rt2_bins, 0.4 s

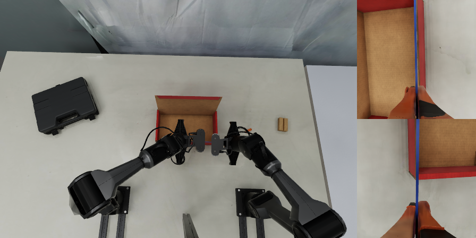R 230 -173 132, 21 12 -97, 98 -2 21, 2. L 230 1 148, 21 -22 -95, -98 2 -22, 2. Camera 60 22 971, 31 0 -95, 2 -100 0

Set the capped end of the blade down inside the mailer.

0 128 128 128 127 128 129 169 128 128 127 128 128 128 255
